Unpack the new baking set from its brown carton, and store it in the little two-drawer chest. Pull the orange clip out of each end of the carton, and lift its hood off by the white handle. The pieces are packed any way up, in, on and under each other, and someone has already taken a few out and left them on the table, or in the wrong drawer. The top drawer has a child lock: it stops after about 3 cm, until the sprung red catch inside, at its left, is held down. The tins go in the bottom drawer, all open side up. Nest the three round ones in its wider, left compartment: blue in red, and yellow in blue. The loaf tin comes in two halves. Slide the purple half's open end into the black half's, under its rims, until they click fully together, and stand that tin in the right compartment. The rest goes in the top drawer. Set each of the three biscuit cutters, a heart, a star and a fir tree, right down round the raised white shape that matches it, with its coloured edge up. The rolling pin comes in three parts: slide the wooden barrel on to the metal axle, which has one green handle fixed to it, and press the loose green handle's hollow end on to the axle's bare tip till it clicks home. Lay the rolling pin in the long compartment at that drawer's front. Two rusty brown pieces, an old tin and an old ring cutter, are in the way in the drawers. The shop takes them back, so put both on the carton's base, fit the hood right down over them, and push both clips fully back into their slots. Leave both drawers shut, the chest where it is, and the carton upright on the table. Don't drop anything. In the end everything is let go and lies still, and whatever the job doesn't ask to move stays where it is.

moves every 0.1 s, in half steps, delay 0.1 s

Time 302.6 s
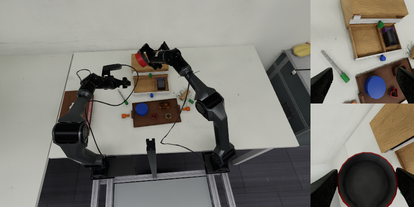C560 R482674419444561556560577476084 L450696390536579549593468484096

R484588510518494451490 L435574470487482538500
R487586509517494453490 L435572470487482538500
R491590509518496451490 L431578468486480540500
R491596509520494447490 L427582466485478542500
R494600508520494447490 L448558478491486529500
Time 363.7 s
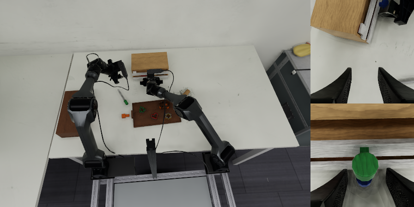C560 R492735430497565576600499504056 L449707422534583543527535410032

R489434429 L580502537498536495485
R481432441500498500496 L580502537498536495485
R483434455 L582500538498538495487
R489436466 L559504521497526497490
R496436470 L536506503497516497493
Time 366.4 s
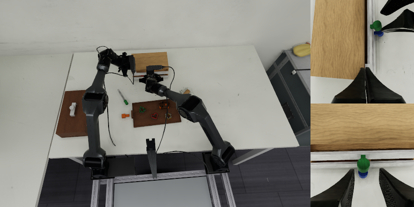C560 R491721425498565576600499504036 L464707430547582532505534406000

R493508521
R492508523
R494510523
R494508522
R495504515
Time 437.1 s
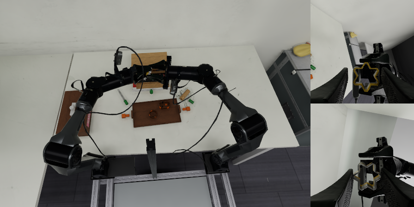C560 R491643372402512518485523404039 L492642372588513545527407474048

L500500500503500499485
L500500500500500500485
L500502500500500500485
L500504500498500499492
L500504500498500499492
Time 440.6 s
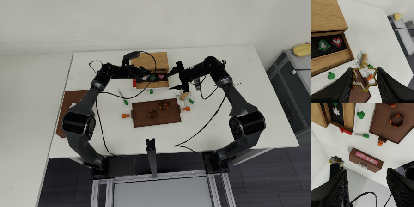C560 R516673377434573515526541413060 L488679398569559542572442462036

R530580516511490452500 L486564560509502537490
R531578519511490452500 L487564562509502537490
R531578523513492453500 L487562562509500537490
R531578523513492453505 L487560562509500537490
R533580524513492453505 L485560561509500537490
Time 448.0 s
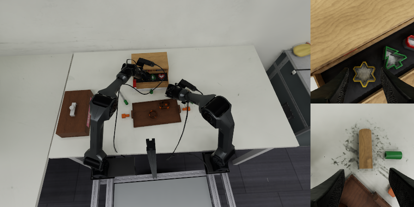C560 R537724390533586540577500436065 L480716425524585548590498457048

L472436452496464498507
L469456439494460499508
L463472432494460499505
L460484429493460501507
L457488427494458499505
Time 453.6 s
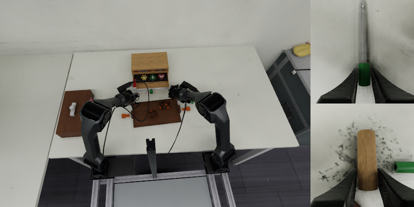C560 R541736395533586539577500436027 L451737388478590539586499551017

R500500500499500502483 L500500500500500500488
R500500500499500502491 L500500500500500500493
R500498500500500500491 L500500500500500500493
R500500500500500500491 L500500500500500500493
hold
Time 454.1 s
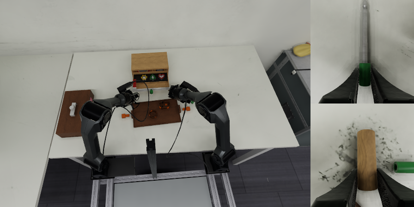C560 R541736395533586539577500436027 L451737388478590539586499551017

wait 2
R499490497499496502490 L501488498502504501490
R498480495499492502490 L502476496503508503490
R498472490500486500490 L503466495503512503490
R495464491502484501490 L503456497504516506490
R492464483501472503490 L510444493508532510490
R489466477499460502490 L513440486512546517490
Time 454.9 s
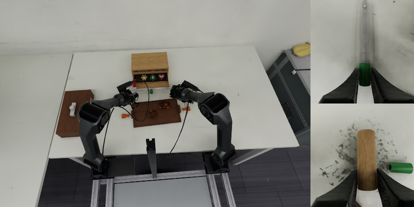C560 R542732393529587541581500442027 L452732388479588542590500544017

R487468472499452502490 L515438483514552517490
R485470471499450502490 L517440486516554518490
R485470471499450502490 L521442488515556516490
R485470471501450503490 L522442486514556517490
R485468471501450503490 L523446484515554516490
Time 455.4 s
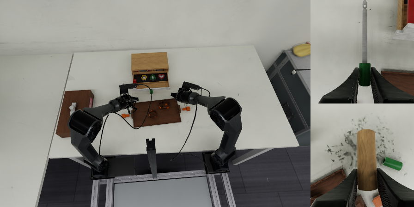C560 R540728387516588545595500468027 L453723384485583553599509515017

R485468471500448504490 L523450484515550516490
R485466471500448504490 L524452482515550516490
R485466471501448503490 L524452480515552516490
R485468471501450503490 L527452479515552516490
R485470471501450503490 L528454478515552516490
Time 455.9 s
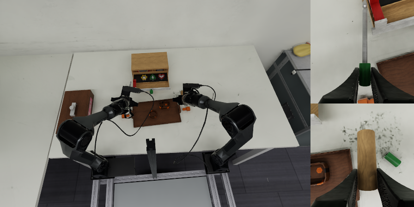C560 R539722381498589546600502502027 L456715380496578563596519482017

R485470471501450503490 L529456476516550514490
R483468470501450503490 L529460476514550513490
R483466470500448504490 L530462474514548513490
R484466468502446505490 L530464472514548513490
R485468465500446504490 L531466470514548513490
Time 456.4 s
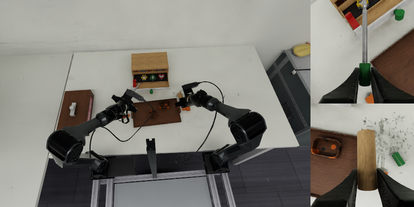C560 R537717375481589541594504535027 L461709375510573568582532453017

R486470463499448502490 L534468469515548511490
R486470463499450502490 L534470469515548511490
R486470463499450502490 L535472468515548511490
R485468465498450504490 L535474468513546510490
R485464466500448504490 L532474469513546510490
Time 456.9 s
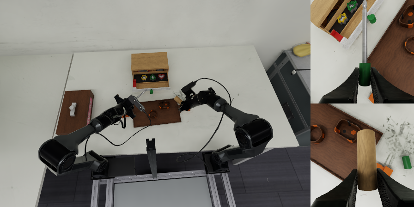C560 R536713367467590530576506565027 L465705368524570567560543433017

R482460467500448504490 L531476470514546509490
R483458466502446505490 L529476471516544509490
R483458466500446504490 L529478471516542509490
R484460464499446506490 L528480473516540509490
R483460466499448506490 L526482472514540509490
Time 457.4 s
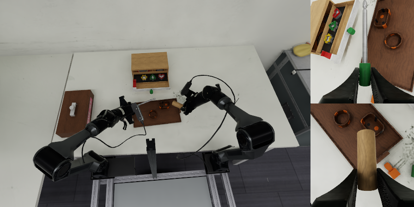C560 R535708361458589515549509586027 L471704361539569561531553421017

R485462466499450506490 L524484472514542509490
R485462465499450506490 L526486468513544510490
R485464465499448506490 L528488464514548513490
R466470469499456506490 L521490474510534507490
R448476474498462504490 L512490484505518503490
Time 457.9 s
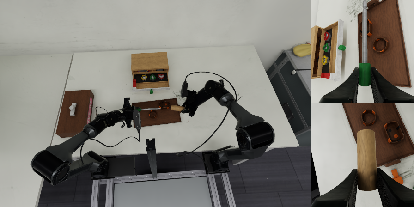C560 R533702354453588500519510598027 L475703356550568553502560420017

R441484484498476504490 L507490494503506497490
R445488490498486504490 L503490497
R463492494498494504490 L503490497
R477492498 L503490497
R485492500 L503490499
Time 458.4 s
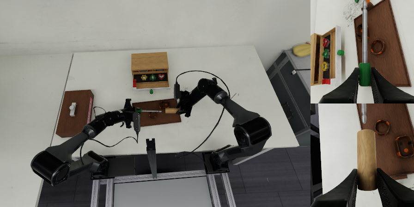C560 R526701352453588493506511599027 L476702354552568552497562422017

R487492499 L503494499
R487492500 L503496499
R489492499
R494494499
hold
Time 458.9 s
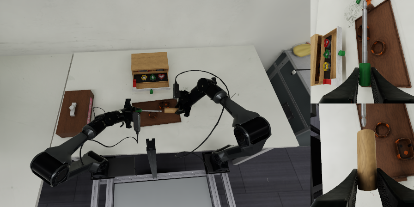C560 R525700352452587493505511599027 L476702354553567552498562422017

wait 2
R496502498
R490504498
R486508496
R486510496
R492508498
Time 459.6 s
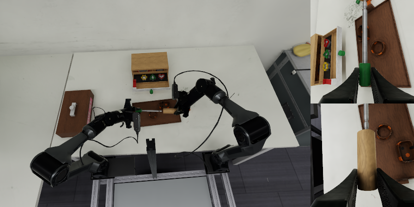C560 R522700351452587492504511599027 L476702354553567552498562421017

R496506498
R501506498
R503506499
R503506499
R503506499
R503506499
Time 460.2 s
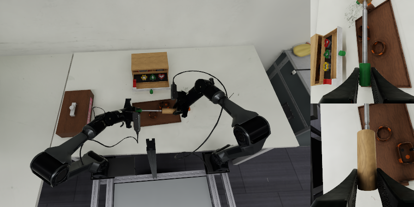C560 R522700351452587493504511599027 L477702354553567552498562422017

R501504498
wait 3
R499500502
R498498504
R496498505
R494498504
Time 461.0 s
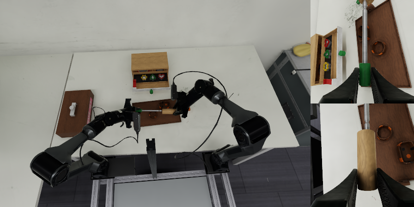C560 R522701351452587492505512599027 L477702354553567552498562422017

R491498505
R490496507
R486494507
R483492508
R480492506
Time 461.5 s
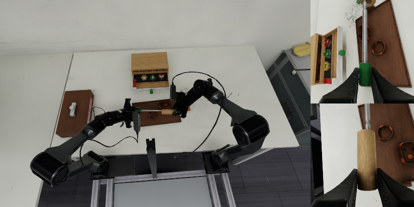C560 R521702351452588491506513599027 L476702355552567552498562422017

R478492505
R478492505 L503500497
R480492504 L503500497
R480492504 L504500495
R482492505 L505498498
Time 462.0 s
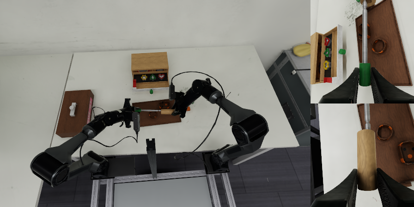C560 R520702351454588492506513599027 L476702355552568553498562422017

R482490505 L505498498
R482490505504500506490 L505498498
R483492503 L503498497
R483492503 L503498497
R483492503 L503500497
R483492503 L505498498
R483492503 L505498498
R483492503 L503498497
R483492503 L505498498
R497492503 L505498498
R510492502 L503498497
R510492502 L503498497
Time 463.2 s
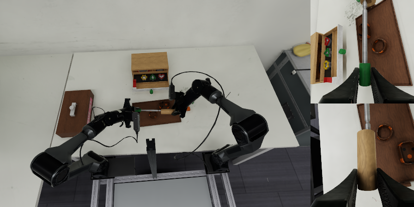C560 R521702351454588492506512599027 L476702355552567553498562422017

R515492500 L503498497
R522492501
R524492500
R525492498 L497502501
R520494496 L494504504
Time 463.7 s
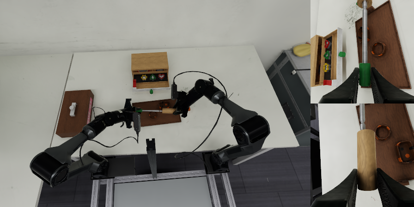C560 R522701352451587493506511599027 L477701354553567552498562421017

R515496496 L494504504
R505498494 L494504504
R499498493 L494502504
R494498493 L495502502
R495498496 L497502503
R499498497 L497502501
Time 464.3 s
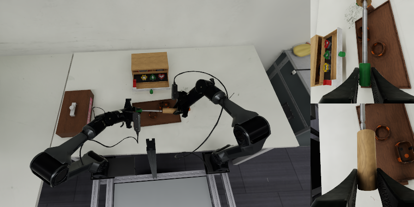C560 R522701351451587493505511599027 L477701354553567552498562422017

hold
R504498502
R504498502
R504498502
R503498499
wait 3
R500498500
R498498499
R495498497
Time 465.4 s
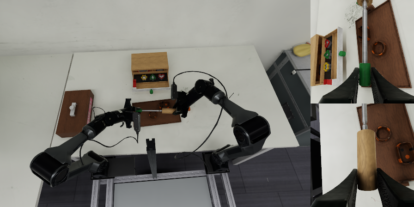C560 R522701351451587493506511599027 L477701354553567552498562422017

R493498497
R487498499
R483500499
R483502499
R483504499
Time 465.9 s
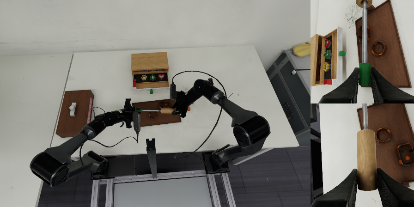C560 R520700351451587493506512599027 L477701354553567552498562422017

R487502500
R488500501
R493500501
R496502500
R496502500
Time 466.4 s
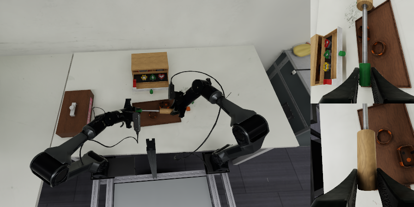C560 R519700351451587493506512599027 L477701354553567552498562422017

R496502500
hold
hold
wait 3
R479500502498500499508
R460500501
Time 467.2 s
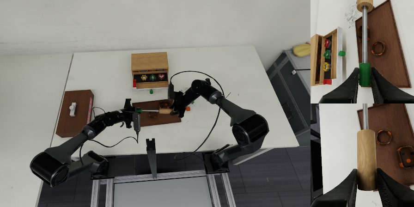C560 R518701351451587493505511599027 L477701354553567552498562422017

R446500503
R441502504
R441500504
R444500503
R462500502
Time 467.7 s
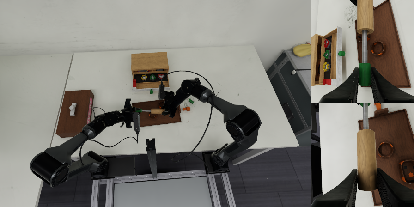C560 R505701352452587492505512599027 L477702354553567552498562422017

R468500503
R472500503
R472500503
R477500503
R483500503
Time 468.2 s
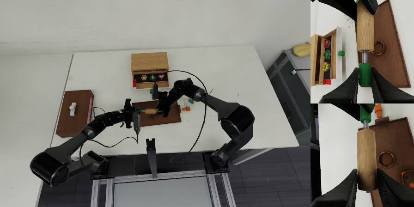C560 R499701352452587492505512599027 L477702354553567552498562421017

R485500504
R486500502
R483500503
R484498501
R490498502
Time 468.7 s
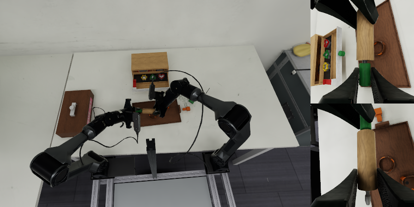C560 R496702352452587492505512599027 L477702354553567552498562421017

R497500503
hold
hold
R499500502502500501515
R499500502502500501515
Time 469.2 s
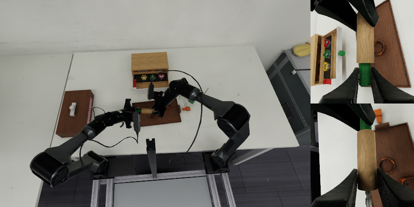C560 R495702352452587492506512599032 L476702354553567552498562422017

R500500500500500500509
R502500501
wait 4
R510482498
R520464500
R534442503
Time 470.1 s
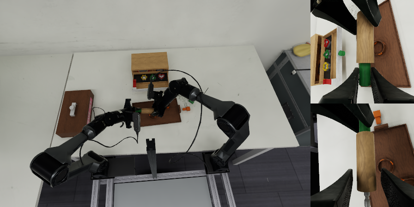C560 R495700353452587492505512599041 L476702354553567552498562422017

R547426504
R563460516502510501505 L478492525496494500490
R575502528504520500505 L456484548492488498490
R579532534504524500507 L446484561488486497490
R575542537506524501505 L447490557486488498490
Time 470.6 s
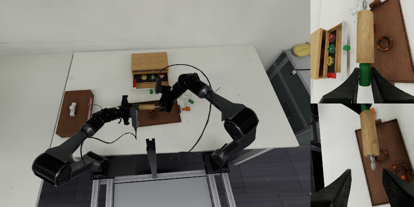C560 R505694355452587495511512599046 L472699360550567554503561421017

R571538537508524502507 L449496553486490498490
R567536535509524504505 L449500553486490498490
R567536535509524504507 L446504554486488498490
R567536535507524503505 L448504555484488497490
R567536535507524503507 L448508555485488495490
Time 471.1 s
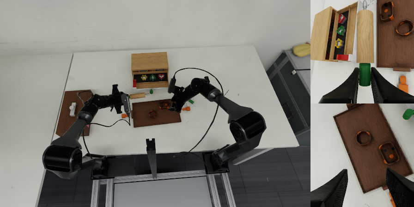C560 R520703362452588506528508596057 L460696373545570555513555418017

R569536536507524503505 L445510556485488495490
R569538536509524504507 L444514555486488498490
R569538536509524504505 L445516556486490498490
R570536535507524503507 L445520556484488497490
R570536535507524503505 L444522555485488495490
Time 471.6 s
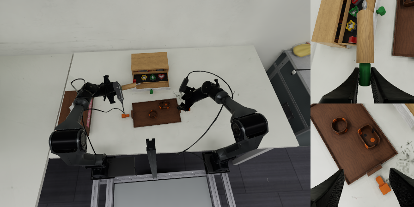C560 R534711369452586518543505590067 L447697387540573555524550417017

R570540535506524501505 L444526554485488495490
R571544533506524501500 L446528554485488495490
R571544533505524503500 L447532553485488495490
R572544531505524503500 L447534553485486495490
R574546534505524503500 L448540551485486495490
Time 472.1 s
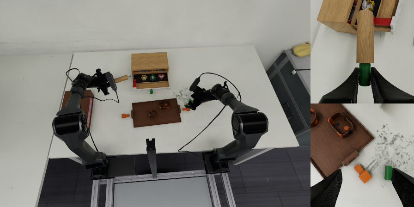C560 R549719377455584530558502581073 L434701402535577554535542417017

R581550535506526501500 L451544550485486495490
R558536522504518500500 L448552551484486497490
R531522510500510500500 L447560553484484497490
R512510499 L465546532486490496490
R504506495 L484528510491496496490
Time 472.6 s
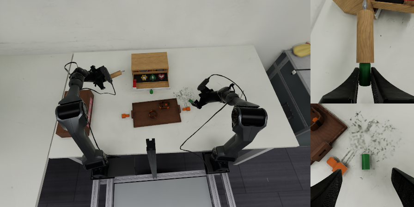C560 R558724382459583537567500574073 L424709413531580552545536418017

R504504495 L500512496495502497490
R503504495 L503506493
R502504496 L505506494
R500504496 L503506493
R500504496 L503506493
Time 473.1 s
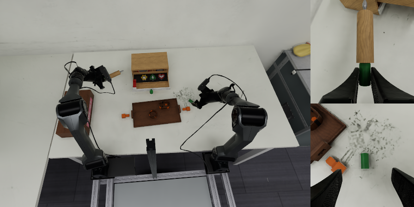C560 R559724382459583537567500574073 L423711414531581551546534418017

R500502496 L502506496
L501504498
hold
hold
hold
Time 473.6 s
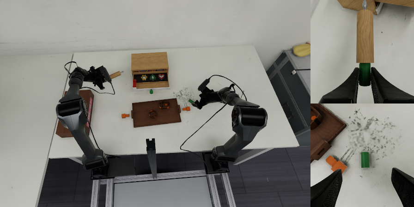C560 R559725382459583537568500574073 L423711414532581550545533417017

hold
R490520508502500501495
R483534514502500501495
R481538518503500499495
R484534519503500497495
R487528518503500497495
R490524517503500497495
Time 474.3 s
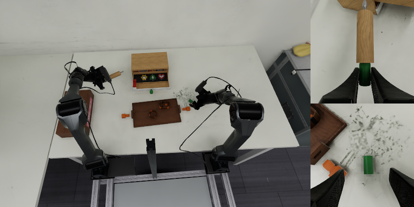C560 R555732384457583536567502574064 L423711414532581550545533417017

R492518516503500497495
R493514515503500497495
R493512515503500497495
R492512516505500498495
R492512516505500498495
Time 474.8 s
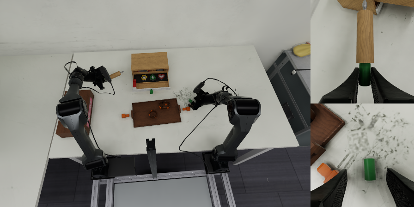C560 R554735385457583536567503574057 L423711414532581550545533417017

R494510517504500495495
R496506514504500495495
R499500513503500497495
R500496513503500497495
R501496512503500497495
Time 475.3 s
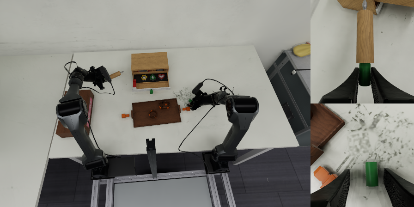C560 R553737385457583536567502574048 L423711414532581550545533417017

R501496512503502497495
R501496512503500497495
R502496510503500497495
R501498507503500499495
R499500502501500498495
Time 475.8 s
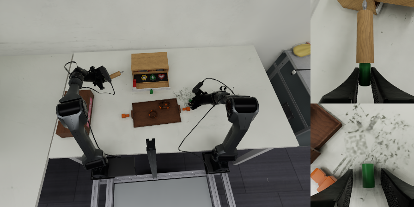C560 R553737387458583538567500574039 L423711414532581550545533417017

R499500502500500500495
hold
hold
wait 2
R499500497500500500491
R500500500500500500491
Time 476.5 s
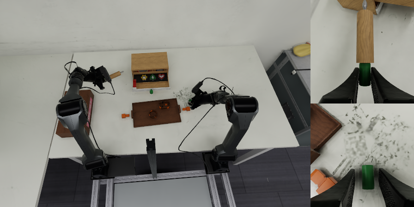C560 R553737387458583538567500574030 L423711414532581550545533417017

R500500500500500500482
R501500498500500500483
R499500497500500500487
R500500500500500500489
R500500500500500500493
